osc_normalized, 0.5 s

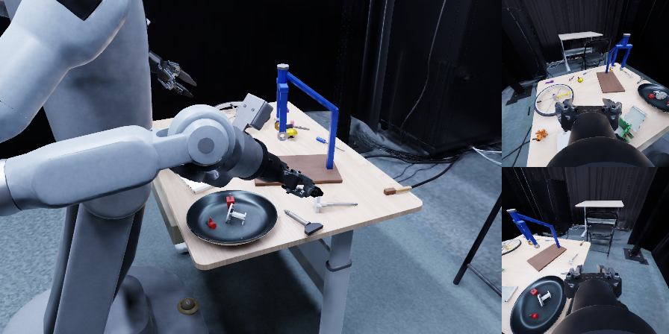R 343 -299 186, 77 21 -60, 25 -97 -2, 47. L 288 321 183, 74 -27 -61, -37 -93 -3, 95. Camera -24 -905 628, 33 81 -49, 93 -38 -1

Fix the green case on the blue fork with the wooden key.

[0.328, 0.104, -0.108, -0.017, 0.100, -0.107, 0.37, -0.081, -0.041, -0.083, 0.078, 0.073, -0.240, -0.87]
